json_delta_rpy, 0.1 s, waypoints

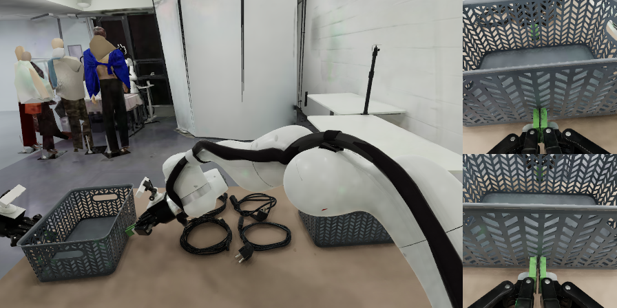R 529 269 41, -11 88 -47, 99 12 -1, 0. L 501 505 46, 11 -87 -47, -99 -12 0, 0. Camera -151 -78 554, 93 2 -36, 1 -100 -3

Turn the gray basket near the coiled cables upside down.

{"right": {"position": {"x": -4.7, "y": 8.9, "z": 21.0}, "rotation": {"roll": 0.4, "pitch": 0.3, "yaw": 0.3}}, "left": {"position": {"x": 1.4, "y": -12.0, "z": 21.3}, "rotation": {"roll": -1.6, "pitch": -0.1, "yaw": -0.4}}}
